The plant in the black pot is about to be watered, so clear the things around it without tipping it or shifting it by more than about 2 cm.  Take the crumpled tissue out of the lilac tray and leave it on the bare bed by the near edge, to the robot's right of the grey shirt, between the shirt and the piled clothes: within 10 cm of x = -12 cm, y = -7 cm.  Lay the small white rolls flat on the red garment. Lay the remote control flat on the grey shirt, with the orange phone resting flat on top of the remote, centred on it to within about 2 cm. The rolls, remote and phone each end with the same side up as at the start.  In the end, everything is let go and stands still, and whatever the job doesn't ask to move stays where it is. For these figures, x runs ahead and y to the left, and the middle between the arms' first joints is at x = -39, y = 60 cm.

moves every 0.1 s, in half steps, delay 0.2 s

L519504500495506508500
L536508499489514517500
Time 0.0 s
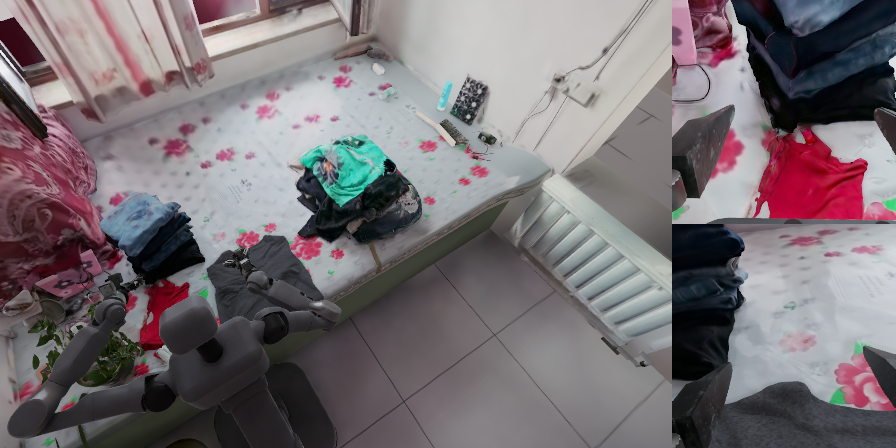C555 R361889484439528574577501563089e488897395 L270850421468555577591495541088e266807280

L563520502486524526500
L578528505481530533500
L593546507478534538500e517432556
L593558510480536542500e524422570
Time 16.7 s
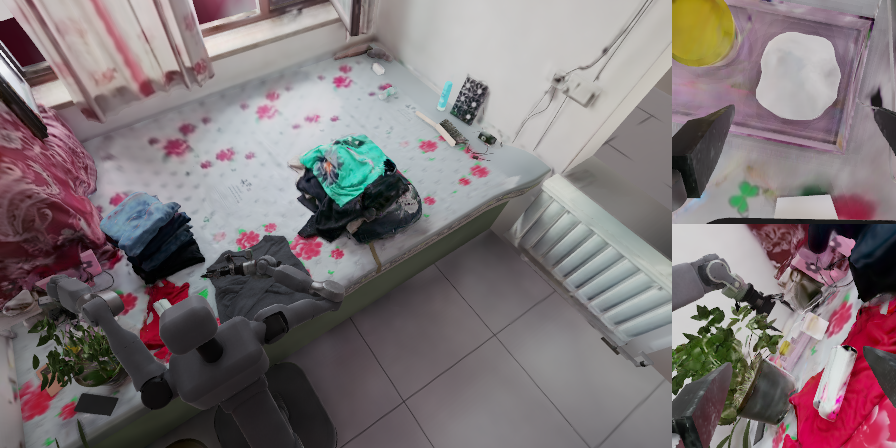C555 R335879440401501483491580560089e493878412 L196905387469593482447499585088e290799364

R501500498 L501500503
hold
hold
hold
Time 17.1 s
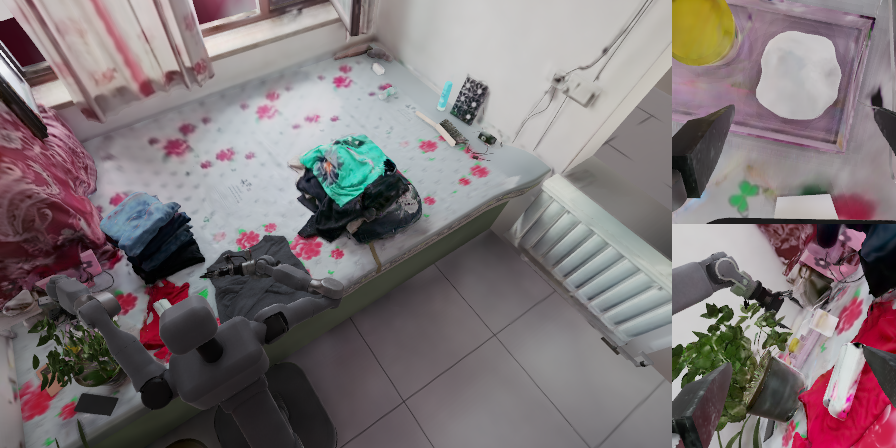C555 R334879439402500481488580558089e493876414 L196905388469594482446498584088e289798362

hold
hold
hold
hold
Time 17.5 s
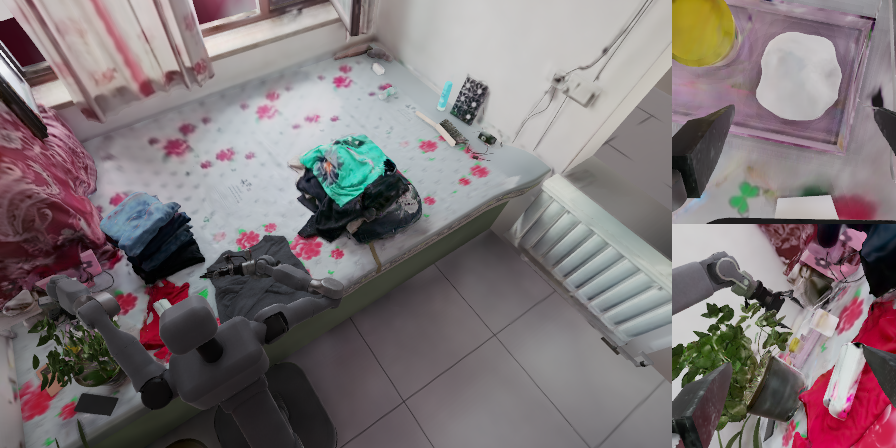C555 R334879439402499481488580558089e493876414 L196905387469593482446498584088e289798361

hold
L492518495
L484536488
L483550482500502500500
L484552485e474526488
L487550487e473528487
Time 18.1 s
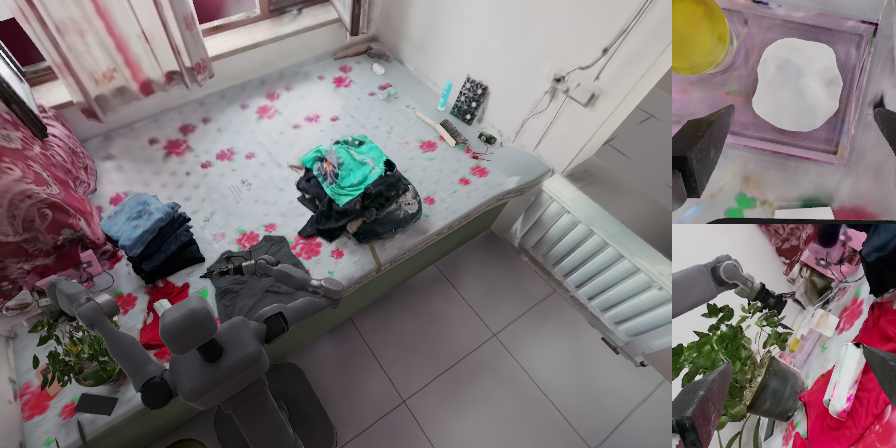C555 R334879439402499481488580558089e493876414 L194909386469593483447498585088e287800361

L490550494
L490548496
L487546494
L493530496500500500495
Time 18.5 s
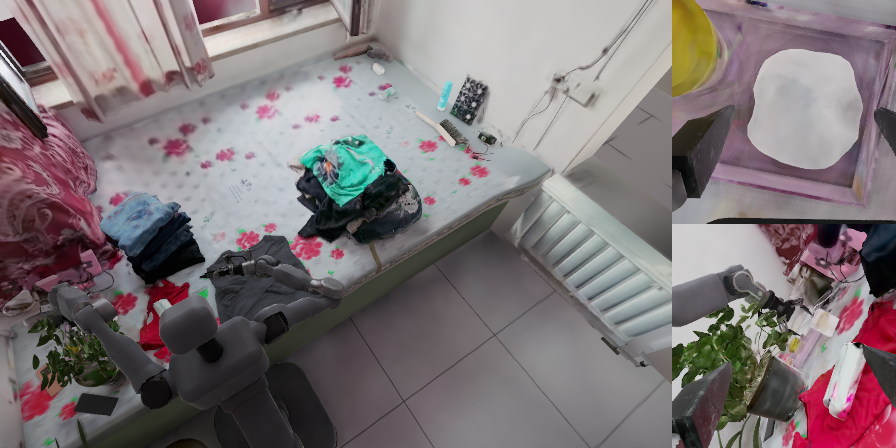C555 R334879439402499481488580558089e493876414 L191919384469593483447498585088e282805359

L498512499500500500495
L499500502500500500495
L499500502500500500495
L502502501501500498495
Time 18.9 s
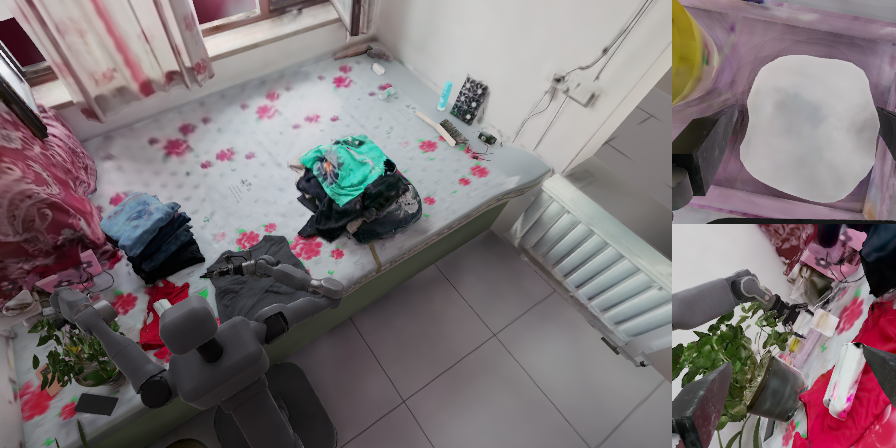C555 R334879439402499481488580558089e493876414 L190923383469593483447498585084e281809359

L503504499501500498495
L500502500500500500495
L502502501500500500495
L502502501500500500495
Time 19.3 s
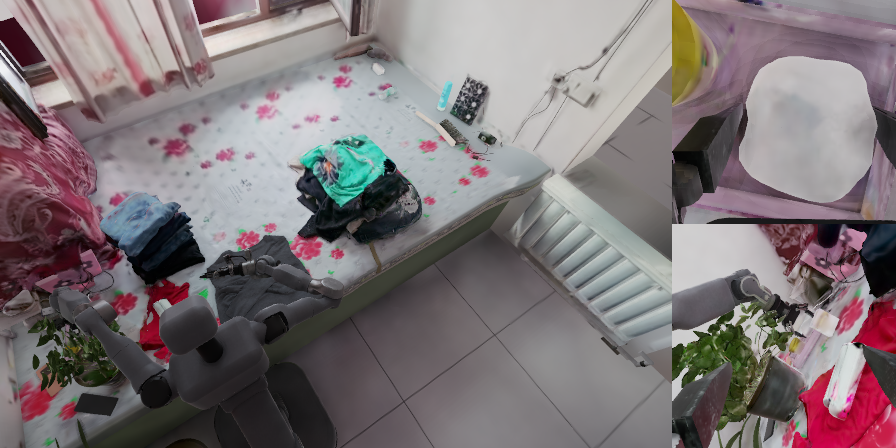C555 R334879439402499481488580558089e493876414 L190923383469593483447498585078e281809359

L500500500500500500495
L500500500500500500495
L500500500500500500495
L500500500500500500495
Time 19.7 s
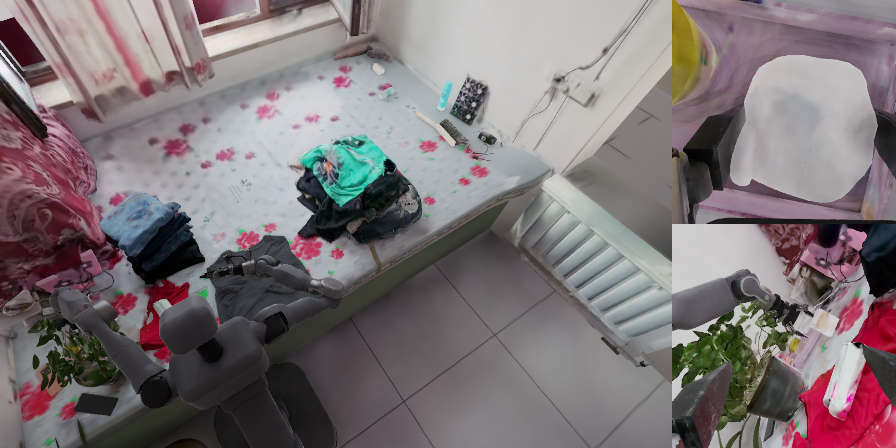C555 R334879439402499481488580558089e493876414 L190923383469593483447498585072e281809359

L500500500500500500495
L500500500500500500495
L500500500500500500495
L500500500500500500495
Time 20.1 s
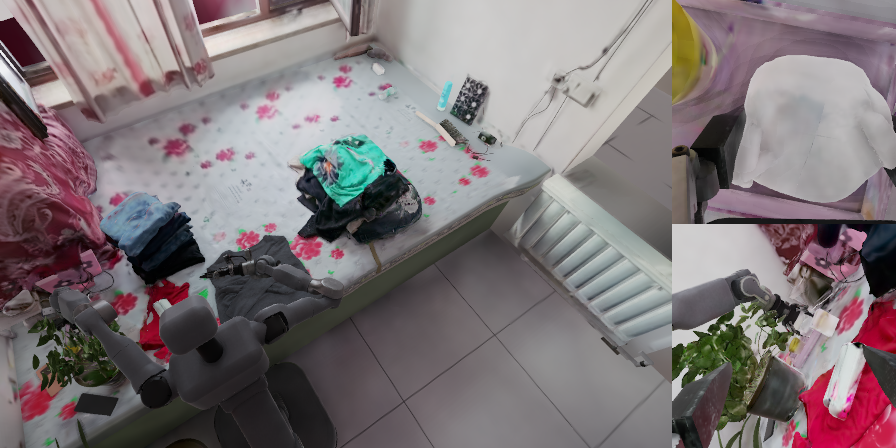C555 R334879439402499481488580558089e493876414 L190923383469593483447498585068e281809359

L500500500500500500508
hold
hold
hold
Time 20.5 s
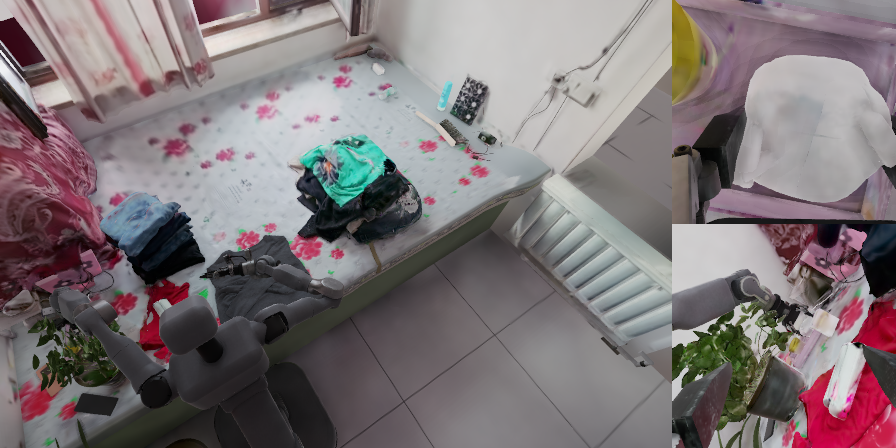C555 R334879439402499481488580558089e493876414 L190923383469593483447498585068e281809359

L504476505
L508452510
L509416523507494497500
L512398529510490495500
L504382545519480493500
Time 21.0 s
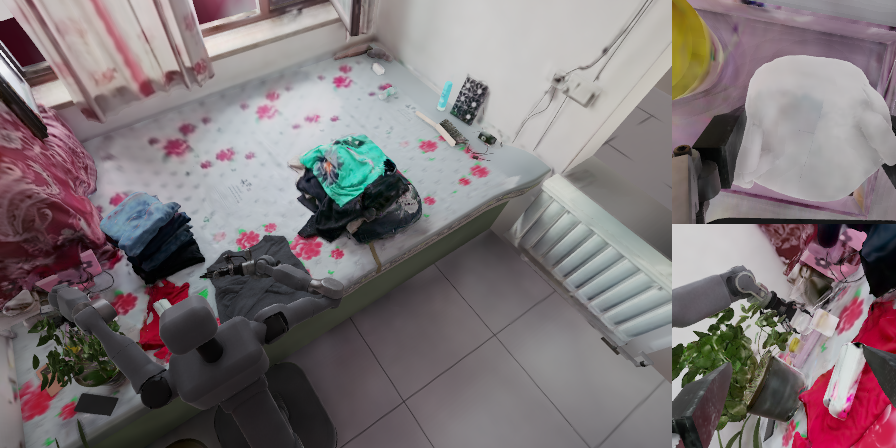C555 R334879439402499481488580558089e493876414 L191918384470594483446498584068e282806359

L502378556524472492500
L503378562533464490500
L513382568538458489500
L533388567538454489500
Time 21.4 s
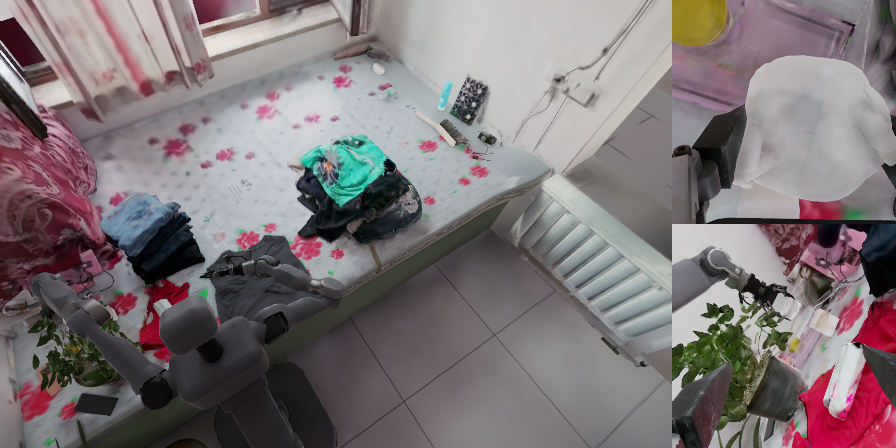C555 R334879439402499481488580558089e493876414 L195896393479597491432492573068e282798354

L552396564536454488500
L575410557534454484500
L586422551532454480500
L601438543530456476500
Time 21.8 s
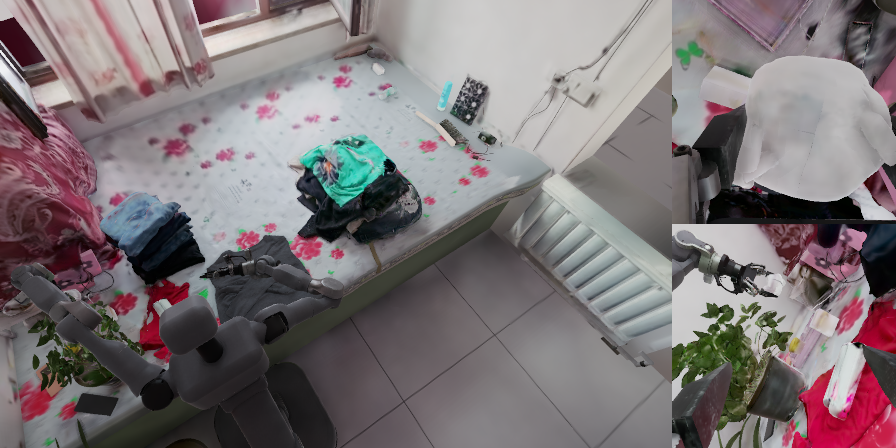C555 R334879439402499481488580558089e493876414 L202875406487598512411483543068e284788346

L607448537530456476500
L614462533528454475500
L619470529526454471500
L622484524523456467500
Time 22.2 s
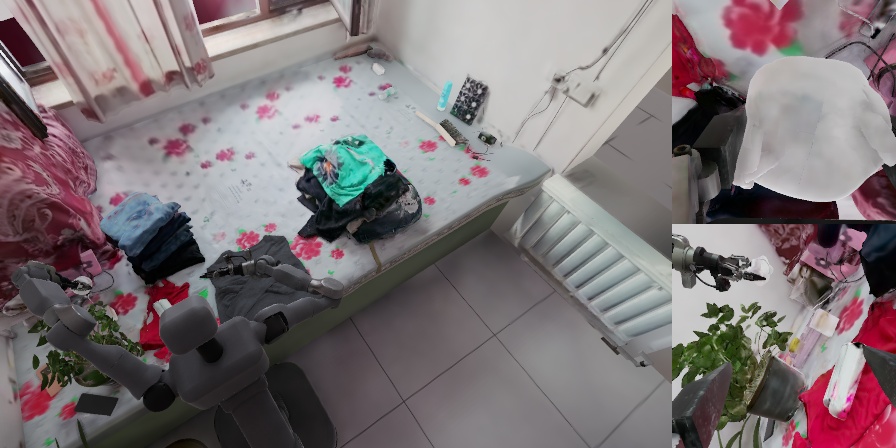C555 R334879439402499481488580558089e493876414 L221862417494595531401492506068e291773335

L621492523523458467500e554450454
L621504518519458467500e560456469
L616512512514456466500
L612522510510456462500
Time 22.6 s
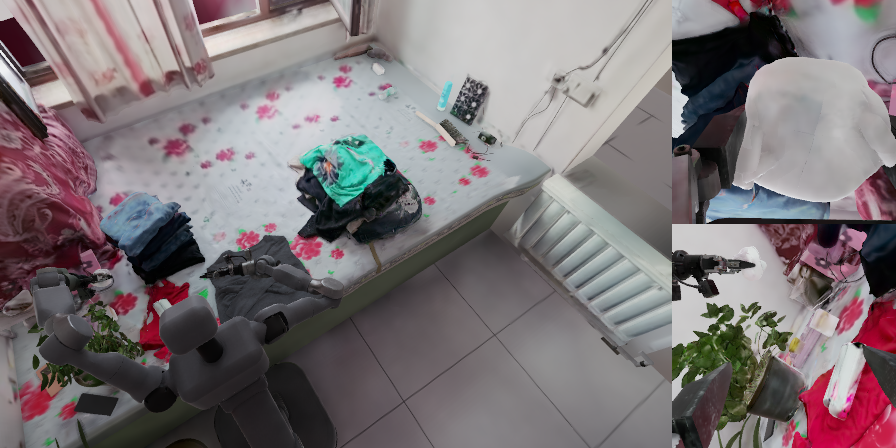C555 R334879439402499481488580558089e493876414 L244857424502588548405516474068e300763324

L611530509506458461500
L603536509504460460500
L599538509503460459500e509494487
L592540509501460458500e493500481
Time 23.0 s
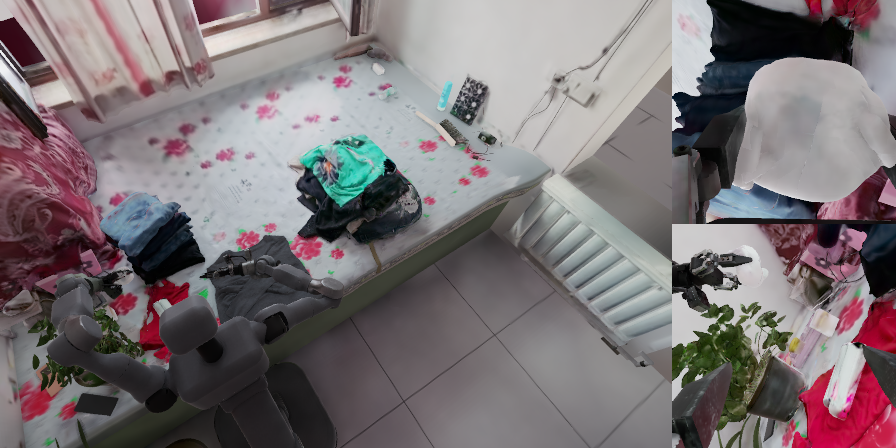C555 R334879439402499481488580558089e493876414 L265860429508581558427544448068e310757322

L600536514502462456500
L597538515499462457500
L595540511498462458500e485504493
L595540511496462457500e462512481
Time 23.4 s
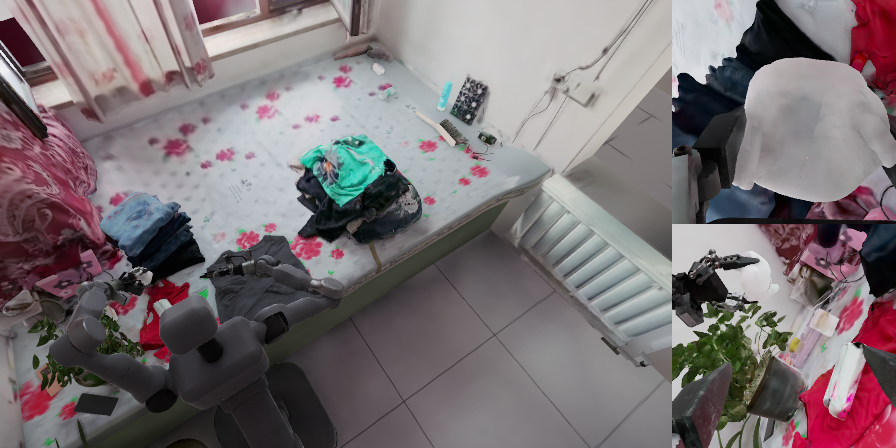C555 R334879439402499481488580558089e493876414 L282866432514576563463563432068e312756321

L604538512499462454500
L602536515498462456500
L600540511495462456500e457520504
L595536511495464459500e442528501
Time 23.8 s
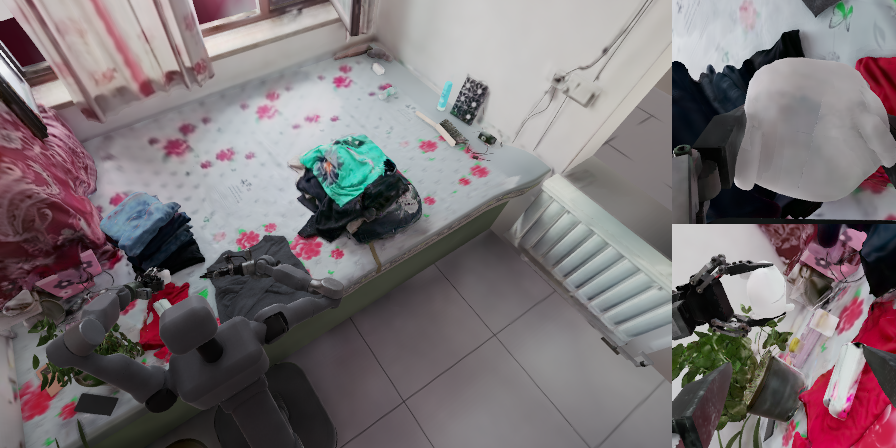C555 R334879439402499481488580558089e493876414 L300873436517572568506568427068e309757321

L594532513497468460500
L577526509497476467500
L558522506497480475500e465524513
L531510503499490487500e473518504
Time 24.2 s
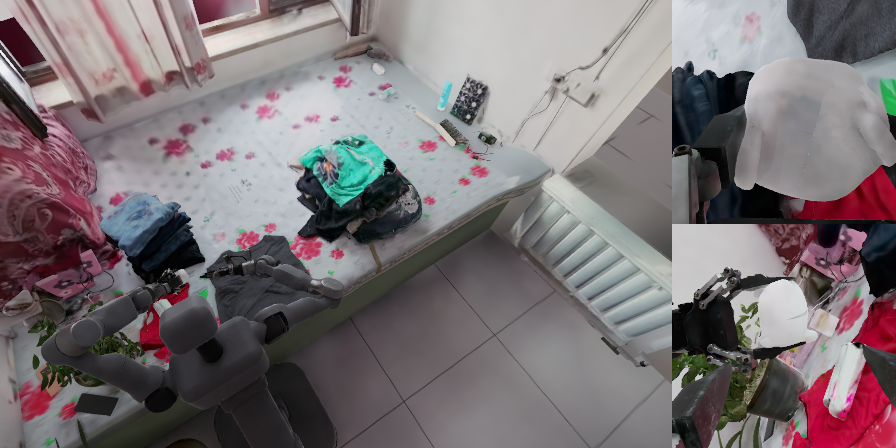C555 R334879439402499481488580558089e493876414 L316880439519568571544559432068e302761323

L517502499
hold
hold
hold
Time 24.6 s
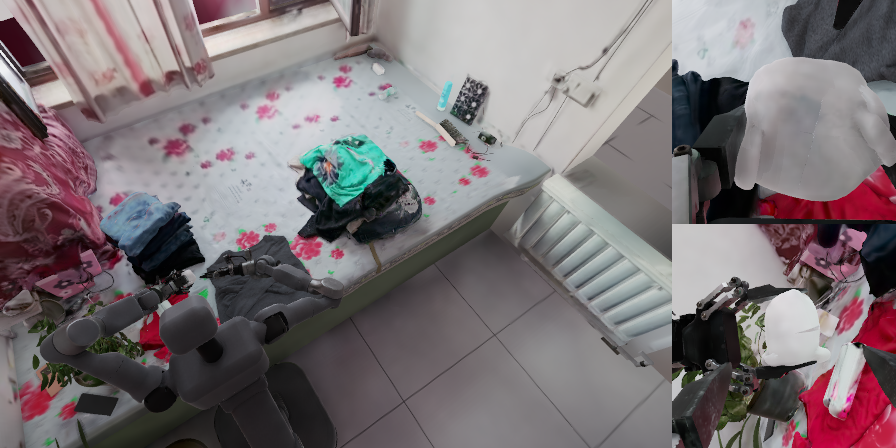C555 R334879439402499481488580558089e492877414 L321882440520567571553554434068e299764325

R481502497
R461502494
R450498489499500502495
R447496490499500502495e462516526
R445498489500500500494e460510529
R445500489
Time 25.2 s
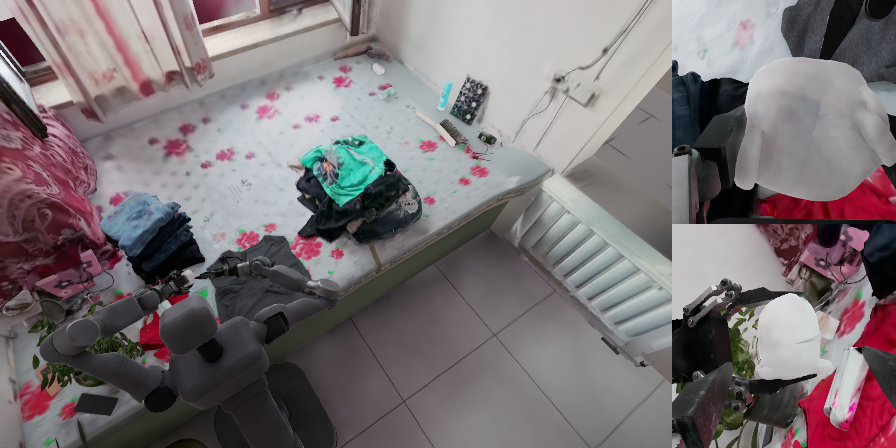C555 R327880438402499482488580558087e487882415 L322882440520567571553554434068e299764325

R445496489499500502495
R449498491
R468498494500500500488e475502517
R488496497500498500488e493490515
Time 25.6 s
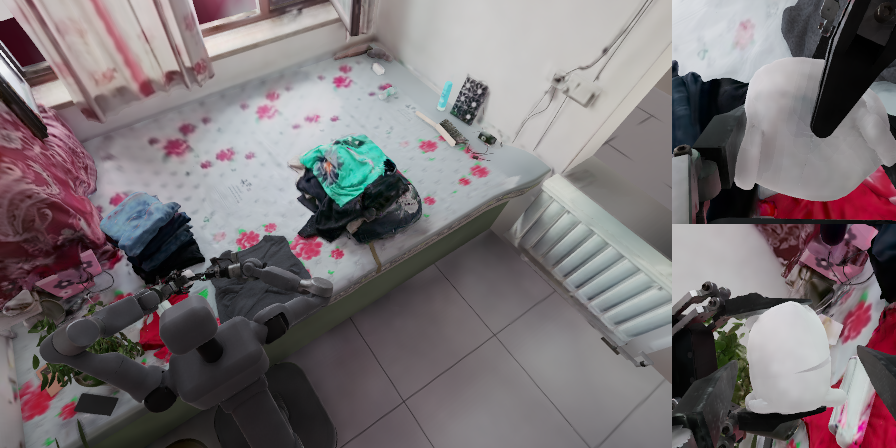C555 R317880436402499482489581558081e480885419 L322882440520567571553554434068e299764325

R499498502501500498488
R499500502500500500488
R500500500500500500488
R498500499500500500488
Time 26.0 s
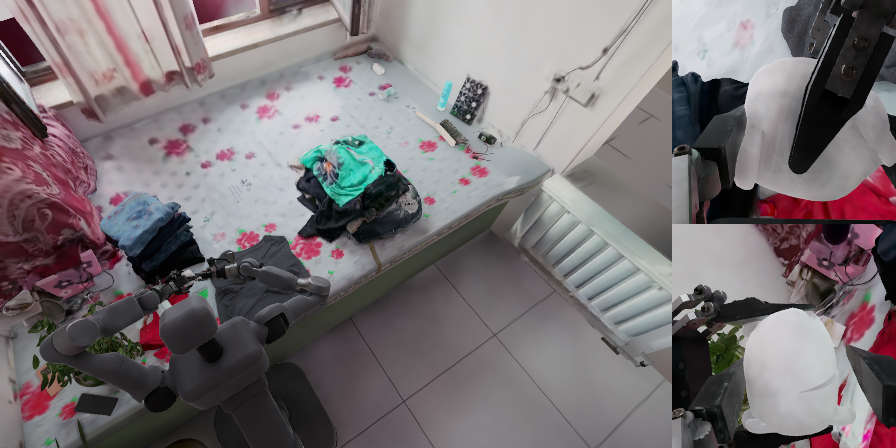C555 R314880436402499482489581558068e477885421 L322882440520567571553554434068e299764325

R500500500500500500488
R500500500500500500488
R500500500500500500488
R500500500500500500488
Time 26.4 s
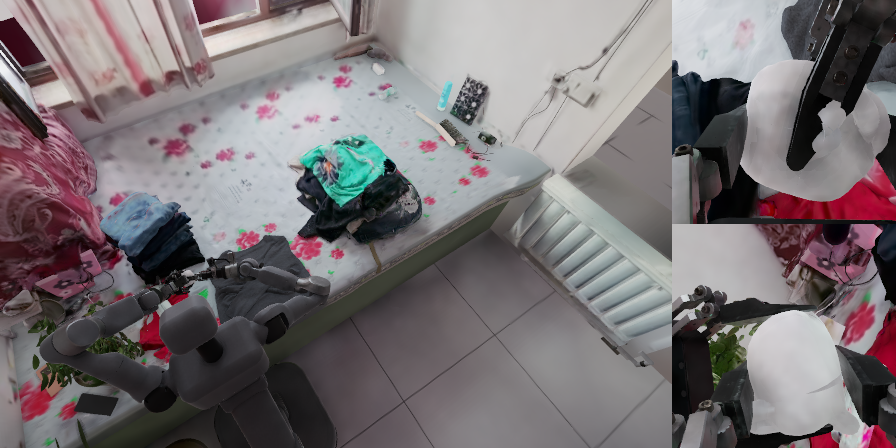C555 R314880436402499482489581558053e477885421 L322882439520567571553554434067e299764325

R499498497500500500488
R499498497500500500490
R501498498500500500491
R500498500500500500492
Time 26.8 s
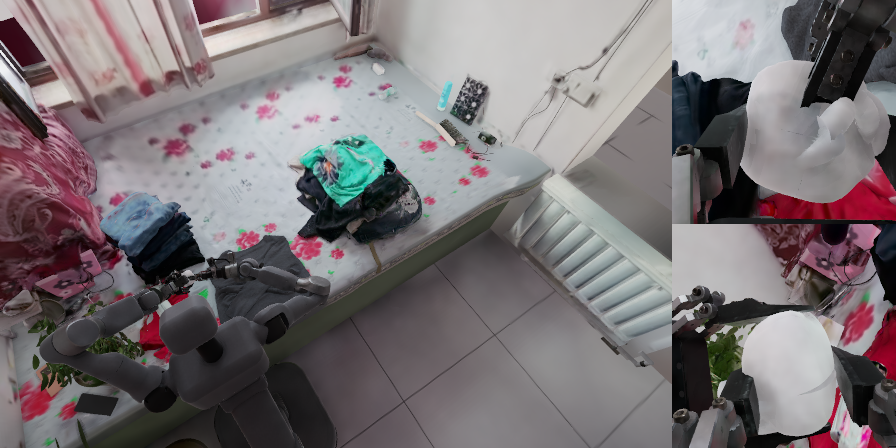C555 R314880436402500482489581558047e477885421 L322882439520567571553554434067e299764325

R500498500500500500494
R500498500500500500504
hold
hold
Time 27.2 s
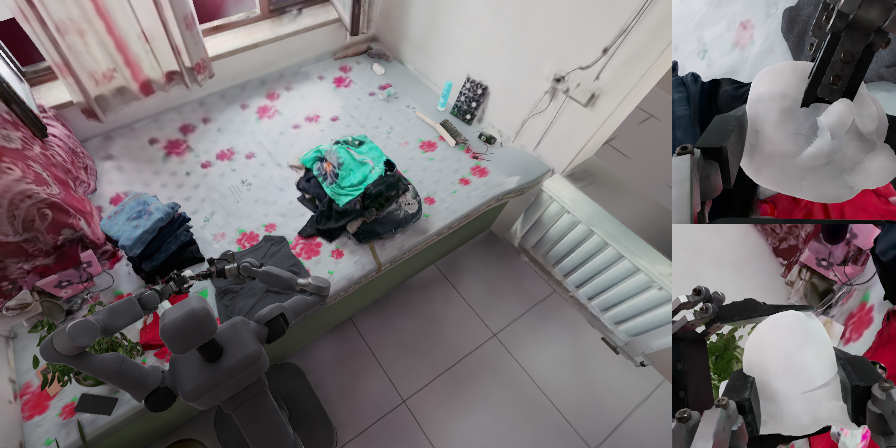C555 R314880436402500482489581558046e477885421 L322882439520567571553554434067e299764325

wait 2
L500500500500500500522
L500500500500500500522
L500500500500500500517
L500500500500500500506
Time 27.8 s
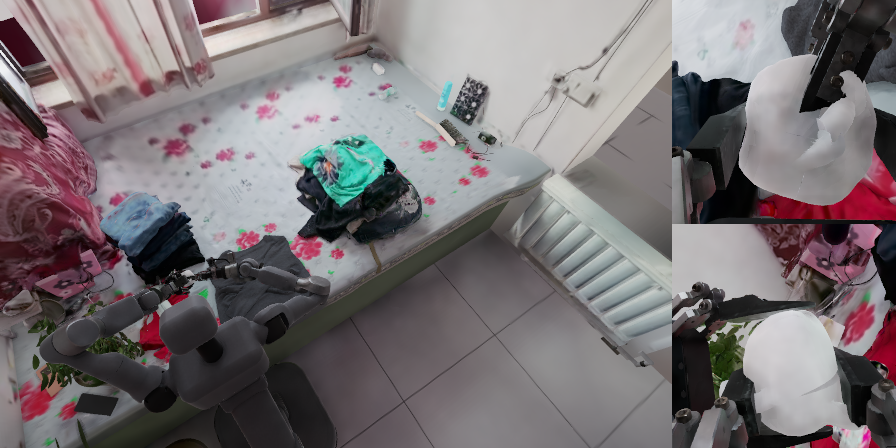C555 R314880436402500482489581558046e477885421 L322882439520567571553554434077e299764325

hold
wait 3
R521496511 L495482482
R544490524 L492462464
R572490539502502497500 L488442438497496498500
